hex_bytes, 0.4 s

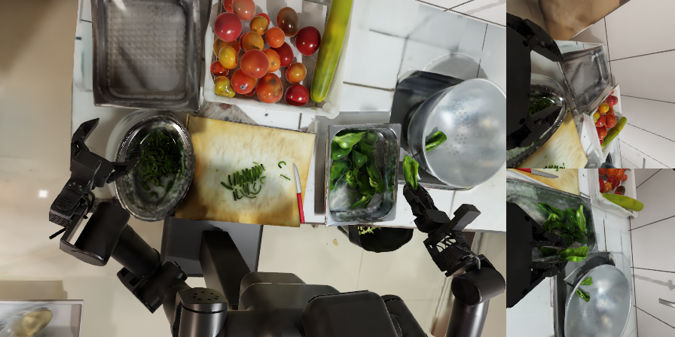R 769 914 -190, 8 78 62, 98 4 -18, 29. L -105 922 1, 42 59 69, 86 -2 -51, 103. Camera 1195, 25 96 -12, 97 -25 0

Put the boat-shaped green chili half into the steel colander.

9359DD86E7177F5970C3F800800800800800800000
